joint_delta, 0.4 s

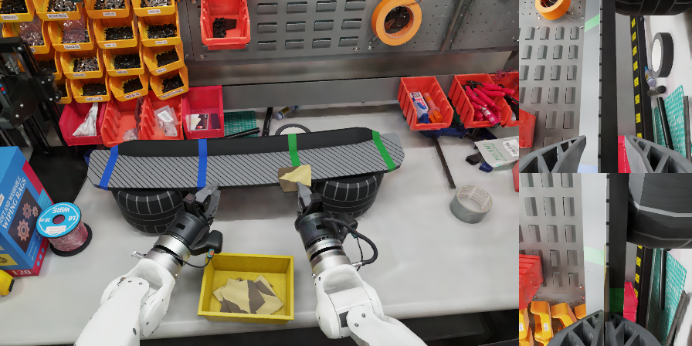R joints -78 -88 44 -109 76 -40 -34, 542 59 153, 100 8 2, 2 0 -100, 1. L joints 52 -10 -31 -100 18 -14 21, 568 237 148, 82 -57 -1, -1 1 -100, 25. Camera -2 226 849, 65 -10 -76, -15 -99 0

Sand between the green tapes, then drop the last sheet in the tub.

R487486511501490514505499 L493470499523512500496478
